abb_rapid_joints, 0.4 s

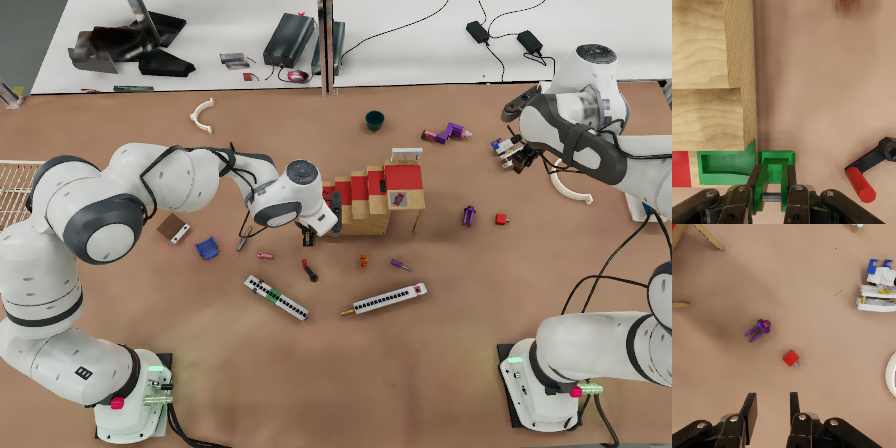R joints 0 -15 4 -135 2 119 -33, 452 -486 286, 0 0 -100, 59 -81 0, 31. L joints -29 31 -23 -117 23 142 24, 380 67 49, 1 2 -100, -100 1 -1, 24. Camera -157 -10 1206, 44 0 -90, -2 -100 -1
T_ROB_R: MoveAbsJ [0.2,-15.2,3.9,-135.1,1.8,118.7,-32.7], vmax, fine, tool0;
T_ROB_R: g_MoveTo 31.0;
T_ROB_L: MoveAbsJ [-29.1,31.1,-23.2,-117.0,22.7,142.3,24.2], vmax, fine, tool0;
T_ROB_L: g_MoveTo 23.7;

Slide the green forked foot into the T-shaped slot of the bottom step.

T_ROB_R: g_MoveTo 30.4;
T_ROB_L: MoveAbsJ [-28.8,31.8,-23.4,-116.2,22.2,142.7,24.7], vmax, fine, tool0;
T_ROB_L: g_MoveTo 0.3;
